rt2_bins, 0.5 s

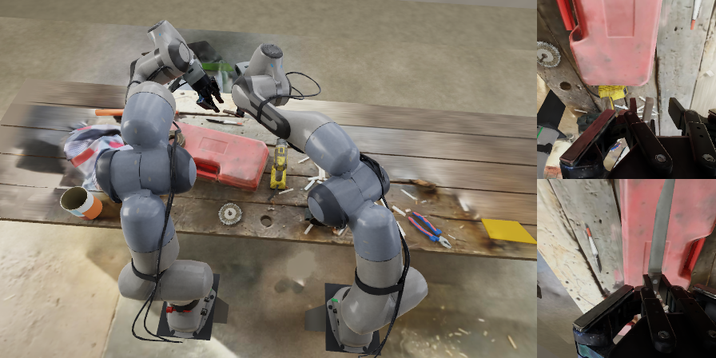R 645 185 303, 7 35 -93, -99 17 -1, 15. L 659 264 321, -7 -45 -89, 98 -18 1, 45. Camera -96 30 1200, 46 2 -89, 8 -100 2

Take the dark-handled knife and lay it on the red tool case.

0 128 128 128 128 128 128 255 128 128 128 127 128 128 125
